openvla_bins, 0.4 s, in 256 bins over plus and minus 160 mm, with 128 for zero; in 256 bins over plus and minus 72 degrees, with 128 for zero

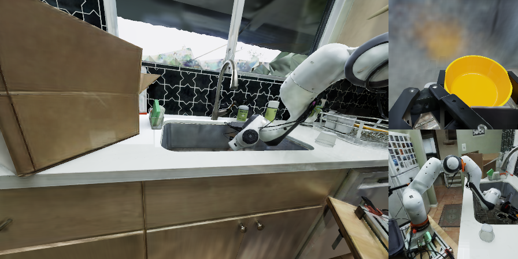R 322 83 886, 20 14 97, 96 17 -22, 75. Camera 460, 10 -94 -33

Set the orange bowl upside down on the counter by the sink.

139 108 103 130 140 148 100
